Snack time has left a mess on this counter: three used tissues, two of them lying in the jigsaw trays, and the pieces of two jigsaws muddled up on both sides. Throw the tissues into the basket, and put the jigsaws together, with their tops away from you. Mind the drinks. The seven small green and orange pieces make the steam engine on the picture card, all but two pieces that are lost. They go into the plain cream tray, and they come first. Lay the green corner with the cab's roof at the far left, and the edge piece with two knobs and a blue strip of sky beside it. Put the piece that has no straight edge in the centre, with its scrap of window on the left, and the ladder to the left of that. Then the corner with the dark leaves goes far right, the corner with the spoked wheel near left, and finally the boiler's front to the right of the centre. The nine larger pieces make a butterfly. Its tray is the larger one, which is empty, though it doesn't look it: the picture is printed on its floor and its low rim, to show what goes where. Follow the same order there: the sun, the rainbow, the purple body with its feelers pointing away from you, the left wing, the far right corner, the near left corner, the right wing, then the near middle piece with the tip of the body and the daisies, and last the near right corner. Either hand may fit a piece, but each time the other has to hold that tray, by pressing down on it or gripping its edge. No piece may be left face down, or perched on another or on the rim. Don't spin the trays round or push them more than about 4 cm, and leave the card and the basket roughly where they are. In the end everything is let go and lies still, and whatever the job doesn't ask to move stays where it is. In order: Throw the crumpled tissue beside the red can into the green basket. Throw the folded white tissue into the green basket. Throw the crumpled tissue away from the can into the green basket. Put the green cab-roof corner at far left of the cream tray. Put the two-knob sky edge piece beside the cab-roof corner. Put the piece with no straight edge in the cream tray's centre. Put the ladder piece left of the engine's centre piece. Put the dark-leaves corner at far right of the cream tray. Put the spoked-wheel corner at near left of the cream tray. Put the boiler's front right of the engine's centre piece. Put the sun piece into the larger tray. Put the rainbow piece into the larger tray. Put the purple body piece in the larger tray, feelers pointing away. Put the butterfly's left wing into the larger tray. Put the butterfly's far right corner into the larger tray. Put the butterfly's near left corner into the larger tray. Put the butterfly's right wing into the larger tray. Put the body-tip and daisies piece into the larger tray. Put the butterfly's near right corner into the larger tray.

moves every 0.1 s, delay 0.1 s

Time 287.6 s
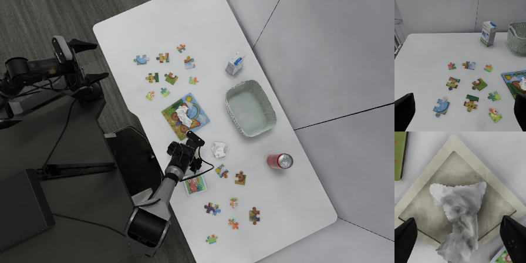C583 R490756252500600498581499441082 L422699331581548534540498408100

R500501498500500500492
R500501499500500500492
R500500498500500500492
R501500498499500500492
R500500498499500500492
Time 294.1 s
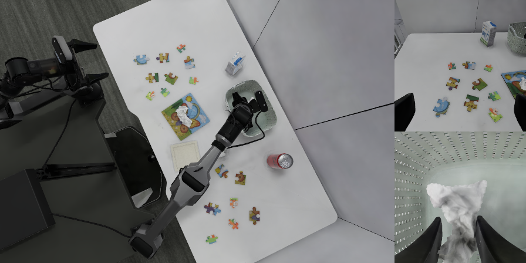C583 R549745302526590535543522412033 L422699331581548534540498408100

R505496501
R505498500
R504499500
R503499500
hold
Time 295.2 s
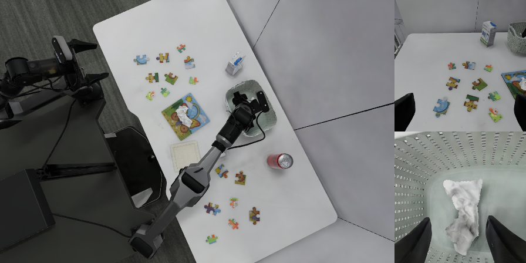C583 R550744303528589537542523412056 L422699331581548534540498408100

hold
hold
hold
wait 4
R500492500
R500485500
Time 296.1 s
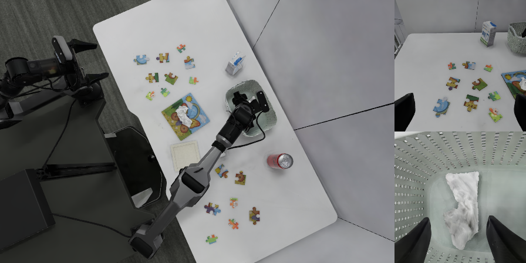C583 R550743303528588537542524413056 L422699331581548534540498408100

R499471498501500499500
R497465496502500498500
R491473487498499500532
R487477480495498501532
R480487469492496502518
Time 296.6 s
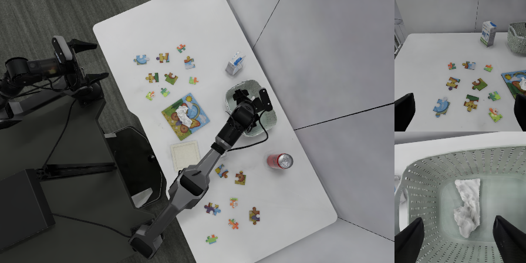C583 R549729300529588538543524413085 L422699331581548534540498408100

R475496460489495502500
R472501453488493501500
R471502450488493500500
R471505449489492499500
R471509449490492499500
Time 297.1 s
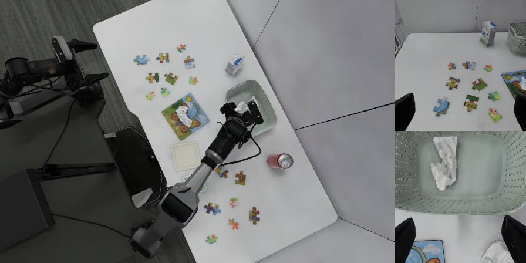C583 R536727281523593527548513413088 L422699331581548534540498408100

R472523451489492501500
R473536451487492503500
R477545459486493504500
R481549466486494505500
R489539479491496503500
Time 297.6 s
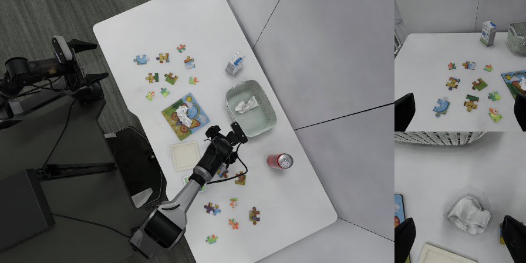C583 R525740262516598514555502417088 L422699331581548534540498408100

R495529488495497501500
R499520494497497500500
R500513496497498500500
R500510496497498501500
R499509496497498501500
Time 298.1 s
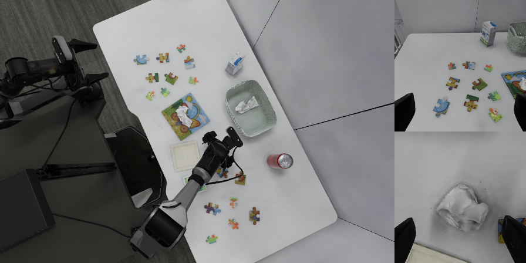C583 R524745260516598512557501418088 L422699331581548534540498408100

R499509496497498501500
R499509497497499501500
R499507497
R499504497
R499502498
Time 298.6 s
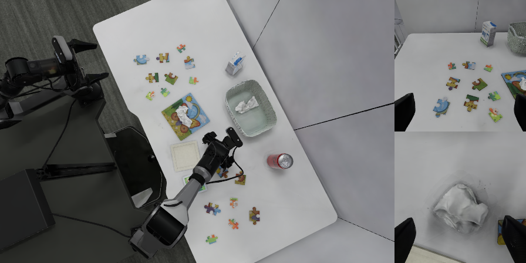C583 R524747260515598510557500418088 L422699331581548534540498408100

hold
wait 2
R499509500
R499518500
R500530500
R501536502
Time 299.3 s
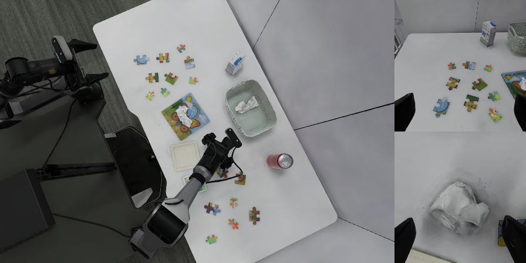C583 R523752259514599509558499419088 L422699331581548534540498408100

R501529502
R502518503
R502507503502501499495
R502503503502501499495
R501503501501501499495
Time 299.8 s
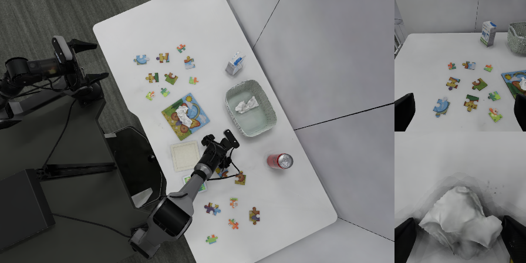C583 R523759259515598510559499419084 L422699331581548534540498408100

R501503500500501500495
R500503500500501500495
R500503500500501500495
R500503500500501500495
R500503499500500500495
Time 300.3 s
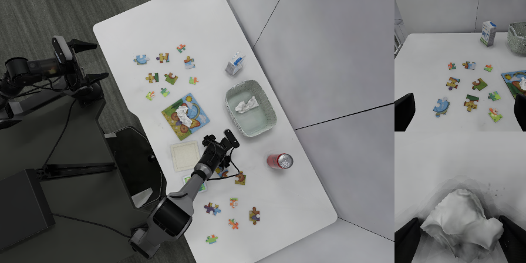C583 R523759259516598510558499418075 L422699331581548534540498408100

R500502499500500500495
R500502499499500500495
R499502498499500501495
R499502498499500501495
R500502497499500501495
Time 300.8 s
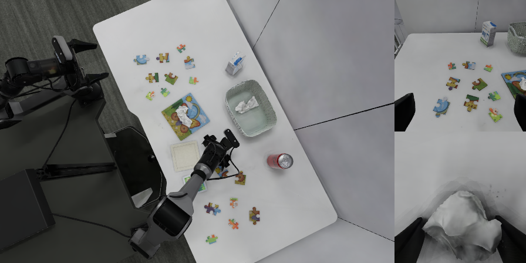C583 R523759260516598511558500418066 L422699331581548534540498408100

R500502498499500501495
R500502497499500501495
R499502497499500501495
R499502497499500501495
R499502498499500501495
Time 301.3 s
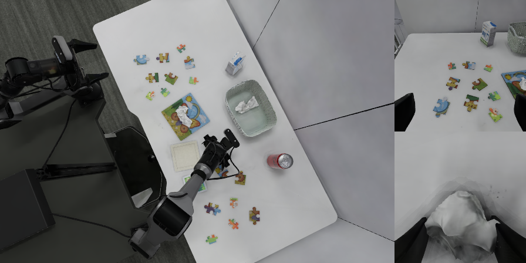C583 R523759260516598511558500418058 L422699331581548534540498408100

R499502497499500501495
R500502497499500500495
R500502498499500500495
R500502498499500500495
R499502497499500501508
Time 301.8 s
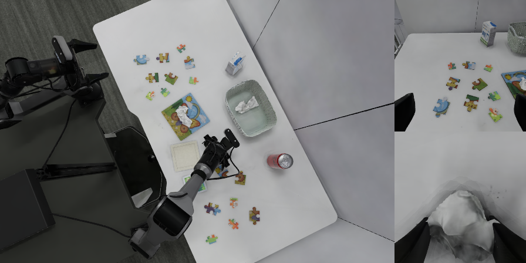C583 R523759260516598511558500418056 L422699331581548534540498408100

R499502497
R499502497
R500502498
R500501498
R500501498
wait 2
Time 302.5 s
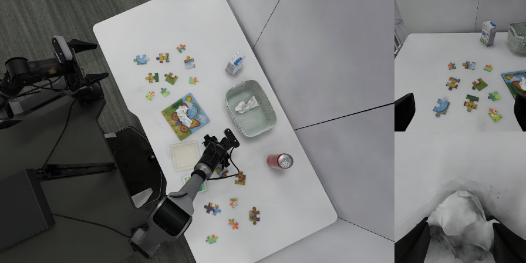C583 R524759260516598511558500419056 L422699331581548534540498408100

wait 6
R500496499
R500491499
R500480499
R500469499
R500461503
R501454509504500498500
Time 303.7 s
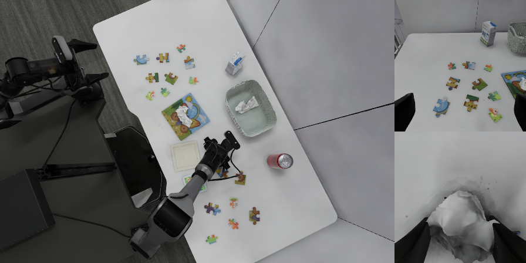C583 R523756256513599505558496419056 L422699331581548534540498408100

R502460513506500497500
R502470514506500497500
R501478513506500497500
R501480513506500497500
R501480514506500497500
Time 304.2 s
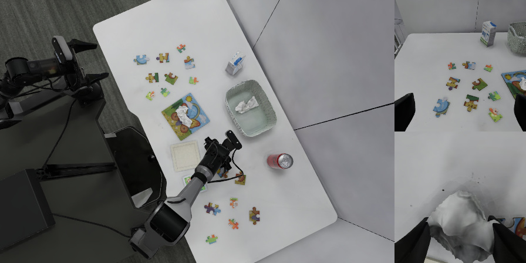C583 R523752256513599504558496419056 L422699331581548534540498408100

R500480514506500497500
R500483512505500498500
R499489509504500499500
R498495505
R499499502
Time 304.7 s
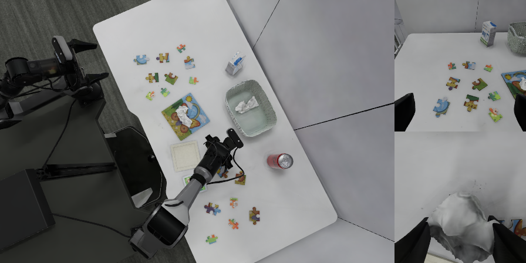C583 R524747259515598509558499418055 L422699331581548534540498408100

hold
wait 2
R500492502
R501485503501499499500
R505467514505497496500
R509453525508494493500
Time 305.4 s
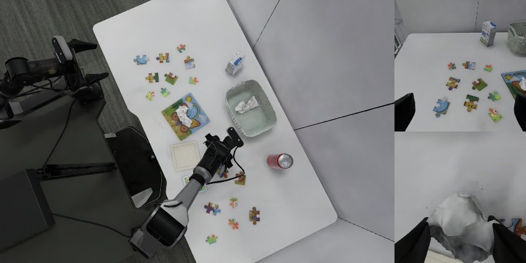C583 R525743260516598511558499419055 L422699331581548534540498408100

R517445539510491490500
R523443549511489489500
R531458551509489491500
R536477550506490493500
R542499544504491494500
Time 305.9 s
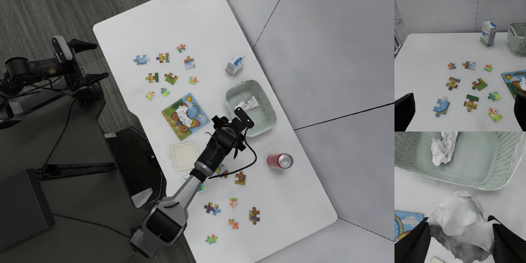C583 R537720283528591531570503429055 L422699331581548534540498408100

R547510539503492494500
R550525531502494494500
R551535523501496495500
R540546513499498498500
R529552506
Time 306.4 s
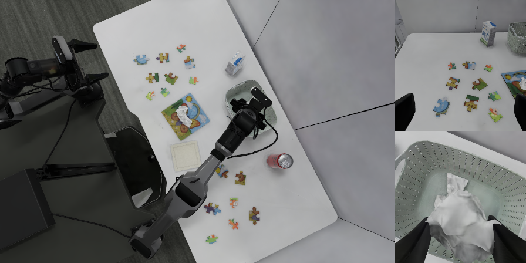C583 R554729296532587537575500434055 L422699331581548534540498408100

R516543500
R509531499
R507516500
R507505500
R506499500
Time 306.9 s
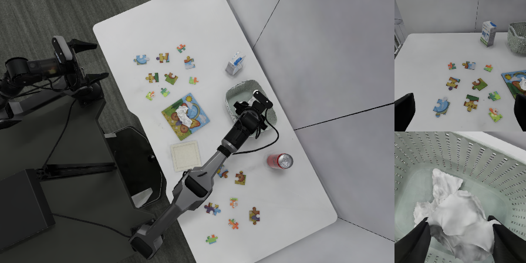C583 R556742296529589534576500435055 L422699331581548534540498408100

R506499499
R506498499
R506498499
R505498499
R504499499
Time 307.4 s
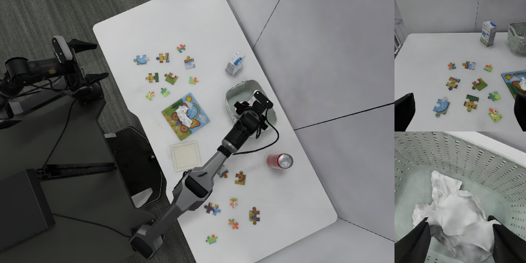C583 R557742296530589535576500435055 L422699331581548534540498408100

R502500499
hold
hold
hold
R500500500499499500517
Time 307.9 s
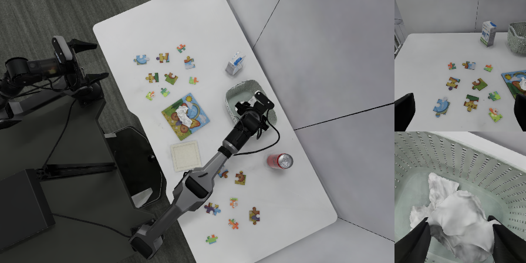C583 R558742296531588535576500434055 L422699331581548534540498408100

R499500500499499500517
R499501500499500500509
R498505499
R498504499
R498504499
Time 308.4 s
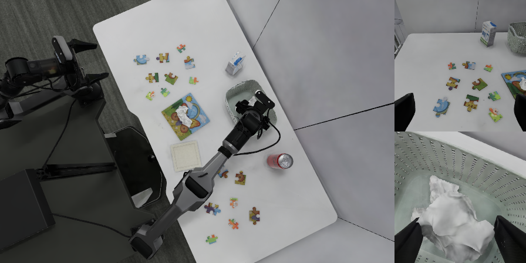C583 R558741296531588536576500435071 L422699331581548534540498408100

R499504500
R499503500
hold
hold
hold
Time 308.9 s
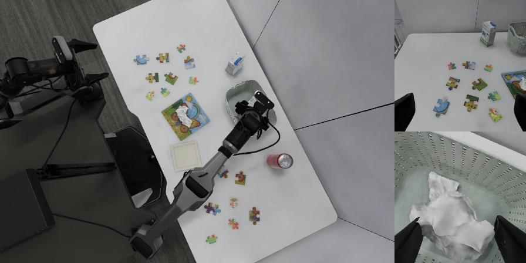C583 R557742296530589535576500435071 L422699331581548534540498408100

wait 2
R501498501
R501497501
R501497501
R501498501
R501498500
hold
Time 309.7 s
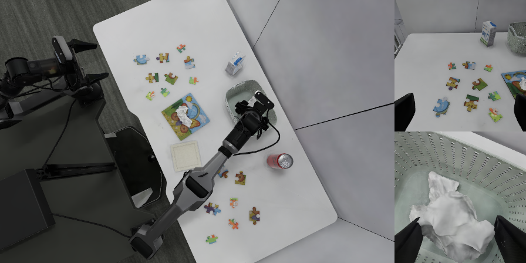C583 R558742296530589535576500435071 L422699331581548534540498408100

hold
hold
R500493500 L504500497500505504484
R500485500 L509500495500510507484
R499472498502500499500 L521501488501521516492
R497465495502500498500 L531500482502530524500
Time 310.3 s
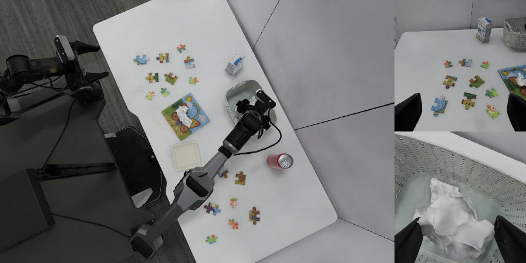C583 R558736297532587536576500434071 L425700329580554525530500405085

R491473486499500501489 L541500476506536528500
R485479477496500504489 L546500473509538529500
R477490462491501508494 L549502472512537526500
R472498450488502511500 L550502472513535523500
R468504441487503512500 L550512472513533522500
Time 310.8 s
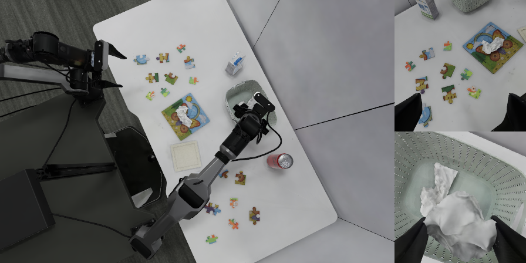C583 R551729286526592529575500434061 L444699318558581495476512404085

R466507437487503512500 L550522473513532522500
R464508435488504512500 L549538473513531524500
R465508436489504511500 L548548473513530525500
R465507437490505510500 L548554473512529524500
R465507438491505509500 L548556473511528522500
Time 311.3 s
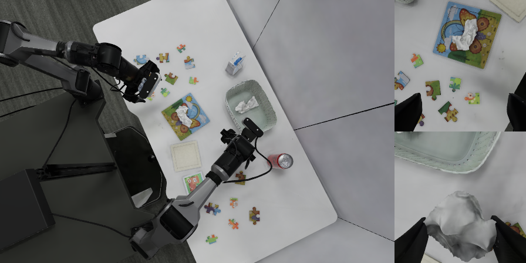C583 R534731257511599510571499430061 L468717306520598493430509429085

R465508438492506509500 L548555473510527518500
R465508438493506508500 L546555474508526515500
R465508438494507507500 L537554479506521513500
R465508438495508507500 L529552483505517512500
R468508444497509505500 L516540490504511508500
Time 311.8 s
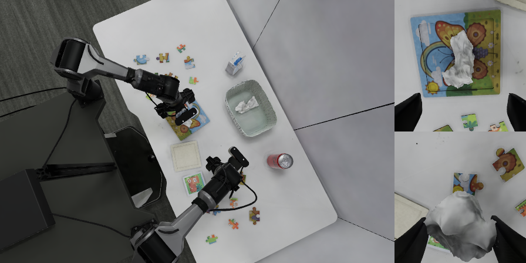C583 R520733233502600500566499425061 L485739298500600498412499452085

R471508449498509504500 L507528495502507504500
R479507464499507502500 L502514498501504501500
R485505475499505502500 L502505499
R492503487500503501500 L501503499
R496502494 L499502499
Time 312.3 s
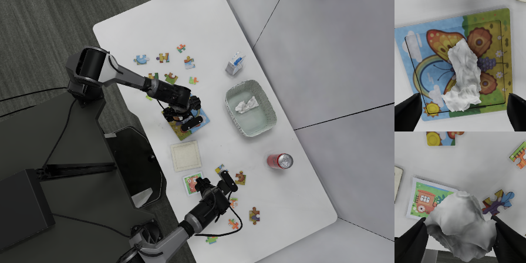C583 R512735218499600498559499419061 L487745297497600500410497457085

R498501497 L499502499
R498501498 L499502499
R498501498 L499502499
R498501498 L499502499
R498501499
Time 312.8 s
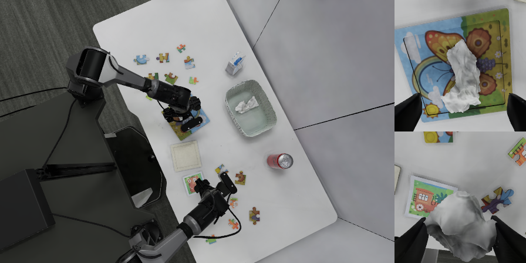C583 R512735218499600498559499419061 L487746296496600500410497457085

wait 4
L500511501
L500522501
L500527501
L500526501
L501519501
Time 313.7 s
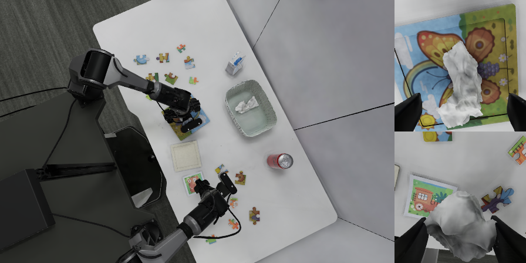C583 R512735217499600498558499419061 L486754296496600500409496458085

L502513501
L502507501500499500495
L501503501500499500495
L500501502500499500492
L501499501500499500492
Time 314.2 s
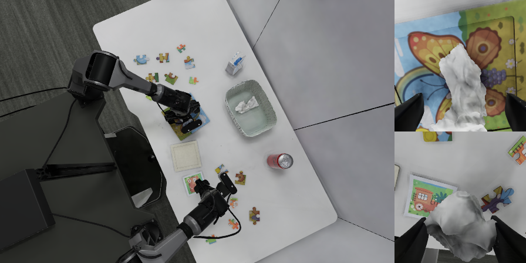C583 R512735217499600498558499419061 L486757296496600501409496458079

L501499501500499500492
L501499501500499500492
L501499501500499500492
L501499501500499500492
L501499501500500500492
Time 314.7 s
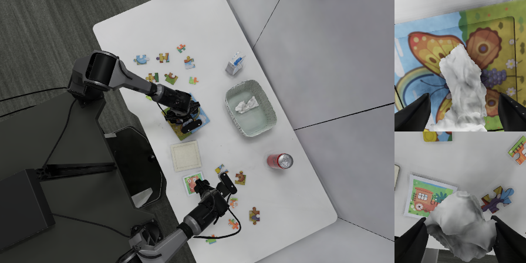C583 R512735217499600498558499419061 L486757296496600501409496458063

L501499501500500500492
L501499500500500500492
L501500500500500499492
L501500500500500499492
L500500500500500500492
